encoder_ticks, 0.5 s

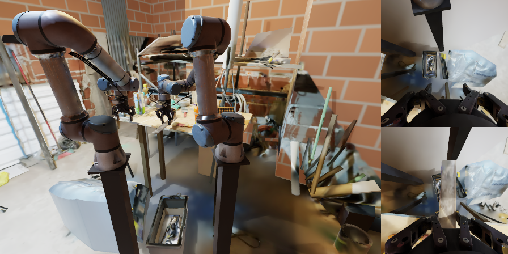R joints 118 -78 121 -135 -90 53, 368 37 977, 5 1 -100, 42 91 3, 47. L joints 70 -97 136 -128 -90 -8, 377 311 1002, 0 0 -100, 19 98 0, 87. Camera -806 -23 1443, 92 -9 -39, -10 -100 -1
3390,1157,3427,507,1020,2656,47,2850,943,3591,592,1025,1955,87

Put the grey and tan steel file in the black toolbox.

3536,1088,3556,437,1009,2645,7,2850,943,3591,592,1025,1955,87
